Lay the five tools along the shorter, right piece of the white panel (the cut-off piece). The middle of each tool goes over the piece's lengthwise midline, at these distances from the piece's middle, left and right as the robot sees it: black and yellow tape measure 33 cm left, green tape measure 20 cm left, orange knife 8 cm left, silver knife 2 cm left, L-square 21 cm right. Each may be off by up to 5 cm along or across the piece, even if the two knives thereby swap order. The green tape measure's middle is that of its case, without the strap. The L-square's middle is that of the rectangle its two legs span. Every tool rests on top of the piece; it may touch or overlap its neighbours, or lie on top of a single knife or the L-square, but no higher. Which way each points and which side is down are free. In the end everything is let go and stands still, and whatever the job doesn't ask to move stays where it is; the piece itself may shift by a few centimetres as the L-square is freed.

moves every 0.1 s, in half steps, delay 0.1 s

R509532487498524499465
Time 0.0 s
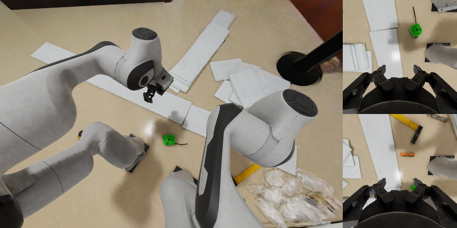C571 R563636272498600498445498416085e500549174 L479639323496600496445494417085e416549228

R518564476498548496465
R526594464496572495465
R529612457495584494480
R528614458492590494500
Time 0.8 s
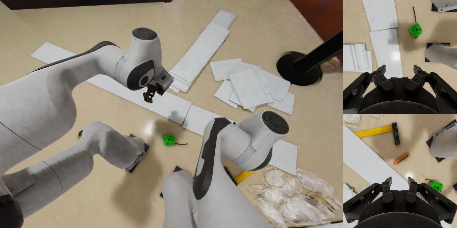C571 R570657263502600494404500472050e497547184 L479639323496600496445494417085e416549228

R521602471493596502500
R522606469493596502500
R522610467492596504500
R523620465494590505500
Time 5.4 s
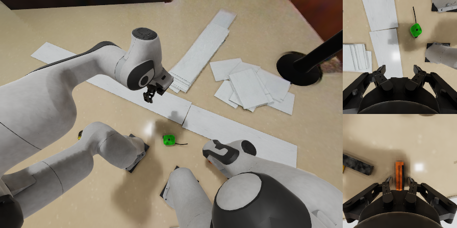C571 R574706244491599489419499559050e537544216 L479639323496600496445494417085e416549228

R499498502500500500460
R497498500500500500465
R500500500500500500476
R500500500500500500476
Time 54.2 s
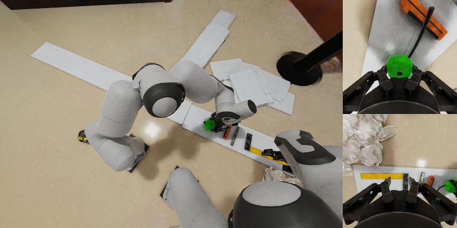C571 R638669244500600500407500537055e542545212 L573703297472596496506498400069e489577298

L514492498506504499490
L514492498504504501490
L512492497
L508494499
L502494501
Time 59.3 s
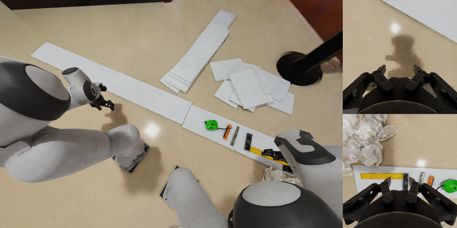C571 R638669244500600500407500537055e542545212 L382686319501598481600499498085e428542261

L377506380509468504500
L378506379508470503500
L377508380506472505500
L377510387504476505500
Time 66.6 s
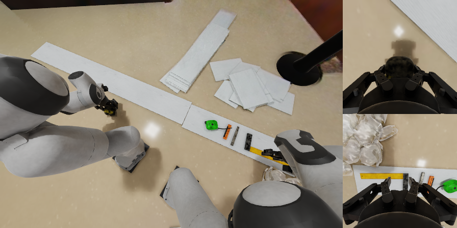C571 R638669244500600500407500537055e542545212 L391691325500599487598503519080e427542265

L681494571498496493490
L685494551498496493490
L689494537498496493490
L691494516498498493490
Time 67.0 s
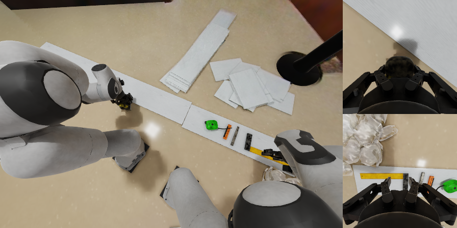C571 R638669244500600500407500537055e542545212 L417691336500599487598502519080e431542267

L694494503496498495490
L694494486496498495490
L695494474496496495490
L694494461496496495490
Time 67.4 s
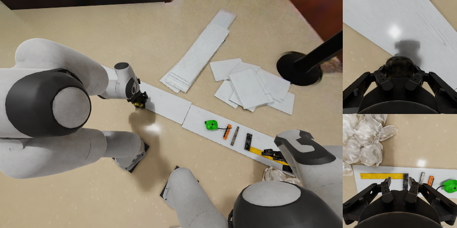C571 R638669244500600500407500537055e542545212 L444691337500599487598502519080e436542268

L692494454498498496490
L691494452499498494490
L691494452499498494490
L695494454498496493490
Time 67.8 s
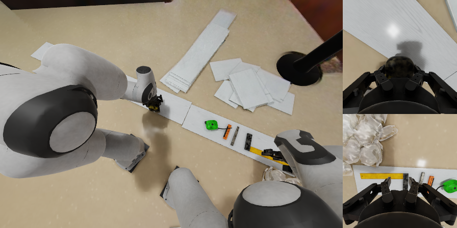C571 R638669244500600500407500537055e542545212 L470691330499599487598503519080e441542266

L696498455498496493490
L700504453495496494490
L704510451493496492490
L707514451490496493490
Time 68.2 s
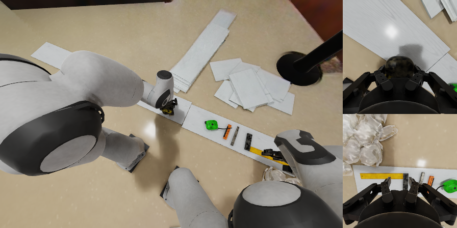C571 R638669244500600500407500537055e542545212 L496689323500599490598502519080e446543266

L707516451490498493490
L700520453491498496490
L693524456492500497490
L667534461491500499490
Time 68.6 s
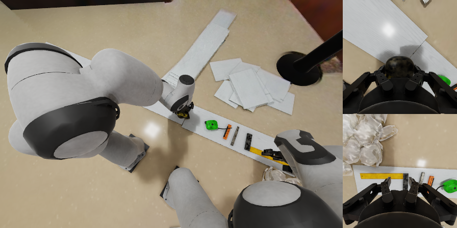C571 R638669244500600500407500537055e542545212 L522688316502599490598500520080e453545273

L644544466491500499490
L605556475492498501490
L575564485493498500490
L548564495
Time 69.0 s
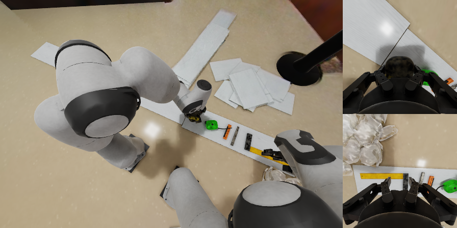C571 R638669244500600500407500537055e542545212 L541692310502599488598500520080e462550282

L532562501
L522552501
L520542500
L521532498
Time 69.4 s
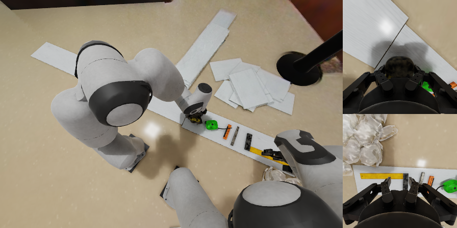C571 R638669244500600500407500537055e542545212 L543699310503599487598500520080e466554287

L521528498
L521522498
L520518500
L520516500
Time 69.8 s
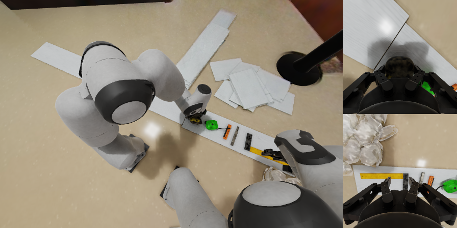C571 R638669244500600500407500537055e542545212 L543701310503599487598500520080e468555288

L520514500
L520514500
L520516500
L518514499
L514512498
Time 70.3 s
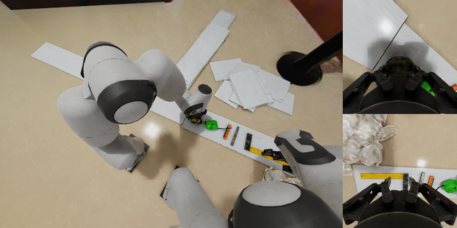C571 R638669244500600500407500537055e542545212 L544702310503599487598500520080e469556289

L508508499
hold
L498498503
L496494502
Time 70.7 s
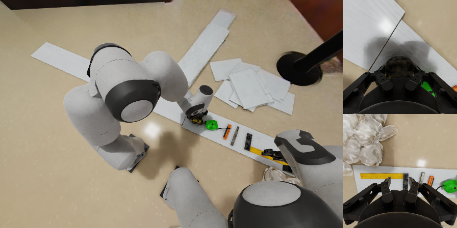C571 R638669244500600500407500537055e542545212 L546704310503599486598500521080e471557290

L494494501
L496494499
L496494499
L496494499
L496494499
L496494499
L496494499
L496494499500502500514
L496494499500502500505
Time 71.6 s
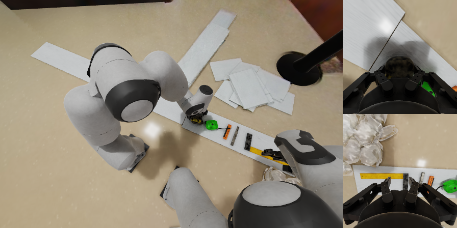C571 R638669244500600500407500537055e542545212 L546704310503599486598500521080e471557290

L496460499500502500505
L494428498
L477384491505500504500
L460352480509500504500
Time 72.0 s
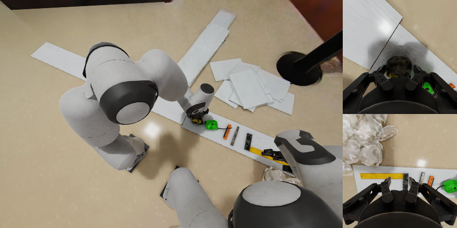C571 R638669244500600500407500537055e542545212 L547699312503599488598499520085e468555286

L421348462515500506500
L387356445521498508500
L370390437515498506500
L366420436509496504500
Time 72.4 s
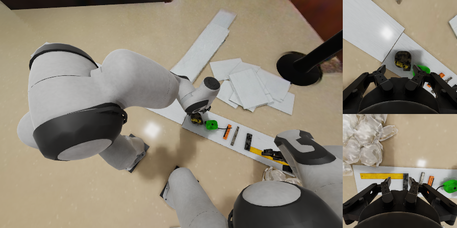C571 R638669244500600500407500537055e542545212 L540677310501600497598500519085e455545270

L402458451
L440484464
L473500476
L494510478491500499500
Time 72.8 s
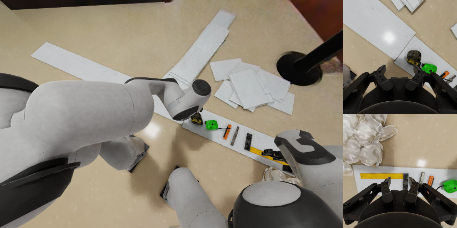C571 R638669244500600500407500537055e542545212 L526668305499600504598500521085e441542251

L503512480488500499500
L503512480488502499500
L503510482491502499500
L504510488494500501500
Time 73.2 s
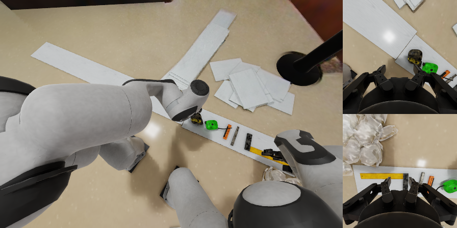C571 R638669244500600500407500537055e542545212 L525668304500600502598500520085e440542250

L503508492
L504506498
L504504501
L503502502
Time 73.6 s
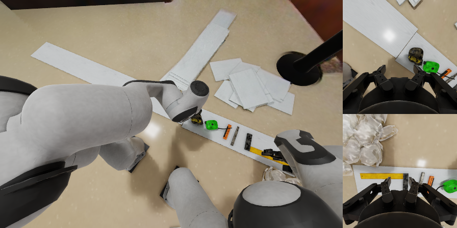C571 R638669244500600500407500537055e542545212 L525669302499600500598501520085e440542251

L505500504
L506498502
L506498502
L506496502
L506498502
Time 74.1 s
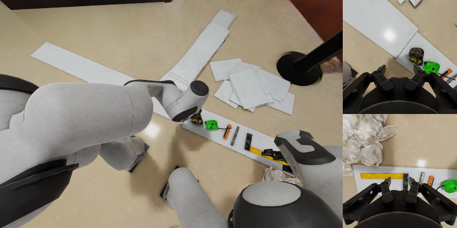C571 R638669244500600500407500537055e542545212 L525669302499600500598501520085e441542251

L504498501
hold
hold
hold
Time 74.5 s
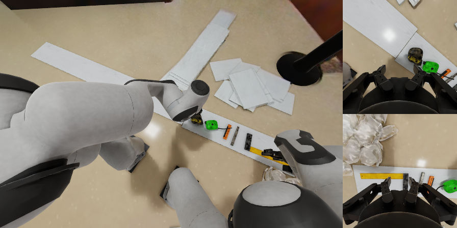C571 R638669244500600500407500537055e542545212 L526669303499600500598501520085e441542251

hold
hold
hold
hold
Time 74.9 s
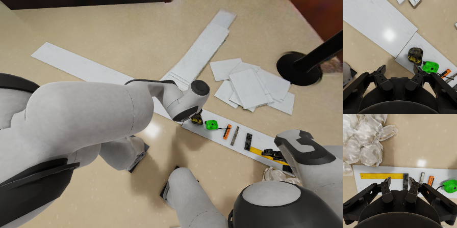C571 R638669244500600500407500537055e542545212 L526669302499600500598501521085e441542252

hold
hold
hold
hold
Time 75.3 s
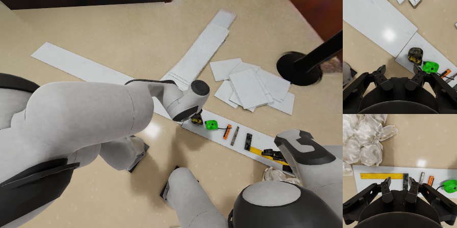C571 R638669244500600500407500537055e542545212 L526669302499600500598501521085e441542252

hold
hold
hold
hold
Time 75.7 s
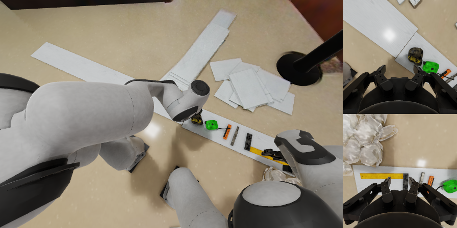C571 R638669244500600500407500537055e542545212 L526669302499600500598501521085e441542252

done
